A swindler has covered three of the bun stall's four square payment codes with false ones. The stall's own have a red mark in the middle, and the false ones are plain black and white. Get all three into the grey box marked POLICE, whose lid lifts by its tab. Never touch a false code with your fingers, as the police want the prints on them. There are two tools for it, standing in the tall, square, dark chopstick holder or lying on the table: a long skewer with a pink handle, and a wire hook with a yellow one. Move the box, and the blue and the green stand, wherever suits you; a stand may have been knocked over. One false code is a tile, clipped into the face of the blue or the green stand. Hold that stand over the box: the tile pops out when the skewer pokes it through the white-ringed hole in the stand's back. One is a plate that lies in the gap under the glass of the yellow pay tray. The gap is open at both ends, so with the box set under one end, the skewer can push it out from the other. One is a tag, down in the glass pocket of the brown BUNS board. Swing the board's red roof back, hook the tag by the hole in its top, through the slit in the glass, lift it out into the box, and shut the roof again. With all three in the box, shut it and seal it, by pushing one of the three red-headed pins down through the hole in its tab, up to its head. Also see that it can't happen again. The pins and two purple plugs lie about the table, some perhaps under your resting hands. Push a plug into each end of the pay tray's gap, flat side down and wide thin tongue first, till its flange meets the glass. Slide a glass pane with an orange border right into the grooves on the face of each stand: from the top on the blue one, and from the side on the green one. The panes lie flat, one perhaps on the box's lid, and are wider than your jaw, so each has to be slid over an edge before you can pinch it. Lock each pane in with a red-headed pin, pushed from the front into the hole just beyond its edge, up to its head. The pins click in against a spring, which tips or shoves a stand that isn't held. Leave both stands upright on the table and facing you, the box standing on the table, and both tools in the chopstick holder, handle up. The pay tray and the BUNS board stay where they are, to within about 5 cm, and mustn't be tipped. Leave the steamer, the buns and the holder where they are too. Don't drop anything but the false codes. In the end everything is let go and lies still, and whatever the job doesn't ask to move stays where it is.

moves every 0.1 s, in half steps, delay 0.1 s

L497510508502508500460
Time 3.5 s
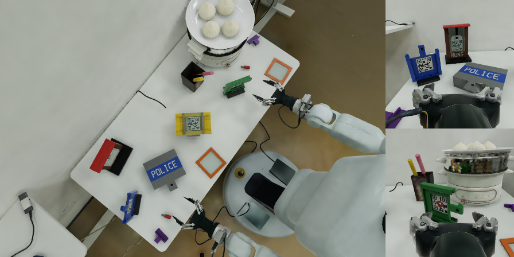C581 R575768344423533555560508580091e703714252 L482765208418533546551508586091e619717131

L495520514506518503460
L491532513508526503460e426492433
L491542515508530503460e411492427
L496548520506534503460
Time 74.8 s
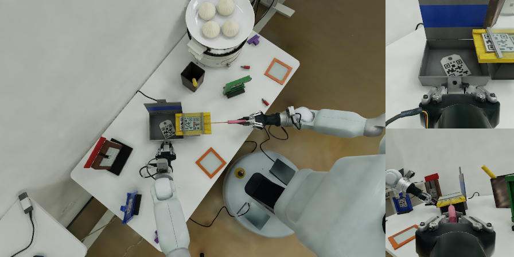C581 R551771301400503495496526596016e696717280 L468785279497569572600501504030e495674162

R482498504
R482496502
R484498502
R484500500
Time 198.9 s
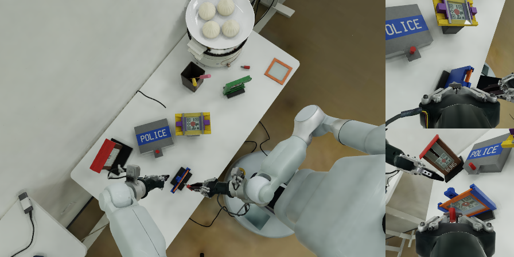C581 R495759227413550500541571557014e622729292 L474752239546586521588457482000e493638171

hold
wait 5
R496498504 L506506501
R491498507 L512512499
R489496511 L520516498
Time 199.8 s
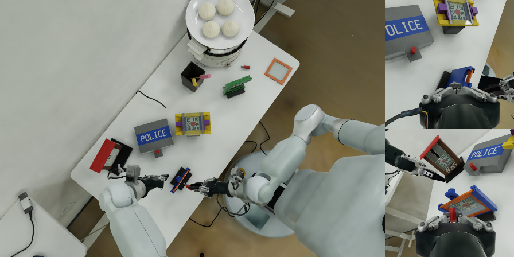C581 R494758228413550500541571557014e622728293 L474753240546586522589457482000e493637171

R489496511502502502490 L520518498
R489496511 L520516498
R494498503 L514510499e501492508
R496496502 L512508499e501490510
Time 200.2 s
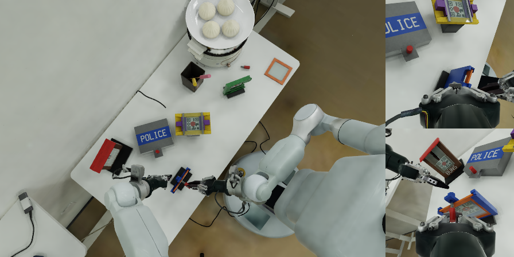C581 R492758230413549502541571557014e621728293 L477756240546586522589457482000e493638171

Re489492509 L511508495
Re489492511 L515508495
L515504493
L513502491
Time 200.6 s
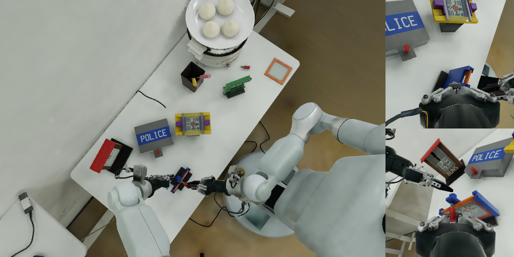C581 R491757229413548501540571557014e619727294 L479757239546586522589457482000e493637172

L509500495
L506500497
hold
hold
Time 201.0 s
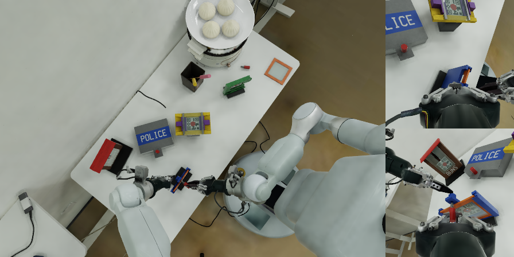C581 R492758230413549502541571557014e619727294 L480757239546586522588457482000e493637170

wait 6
R498500500
R496502502
R493502505
R491500505
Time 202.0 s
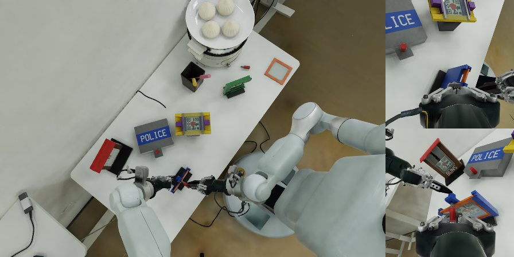C581 R491758230413549501541571557014e619727295 L480757238546586522588457482000e493637170

R489498507
R489498507
R489498507
R489498507e487492509
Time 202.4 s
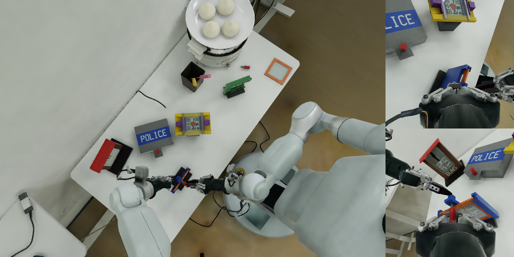C581 R490758231413549501541571557014e619726295 L480757238546586522588457482000e493637170

R487498509e487490511
R489500509
R489500507
R489500507
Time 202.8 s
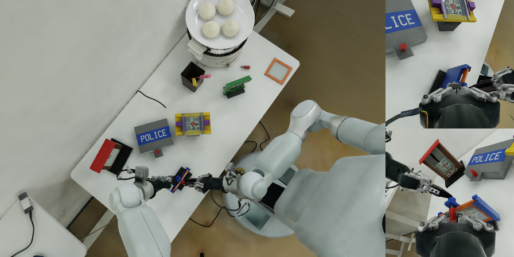C581 R488758232413549501541571557014e617725296 L480757238546586522588457482000e493637170

R489500509
R489500509
R487500509
R487500513
